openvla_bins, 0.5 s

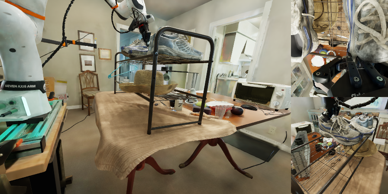R 16 -378 885, 20 98 10, -40 -1 91, 11. Camera 262, 6 -97 -23

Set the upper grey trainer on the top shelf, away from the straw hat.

126 145 143 126 126 135 0
